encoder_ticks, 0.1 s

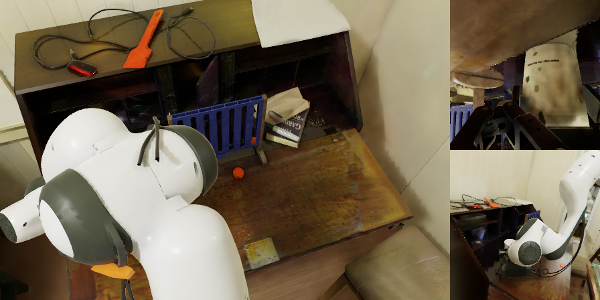R joints -2 32 30 -121 -91 111 145, 593 101 51, 52 -66 -54, 79 62 0, 67. Camera -4 4 908, 55 -20 -81, -34 -94 0
2027,2414,2393,667,1007,3310,3696,67

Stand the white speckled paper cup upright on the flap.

2011,2366,2411,651,1037,3317,3665,68
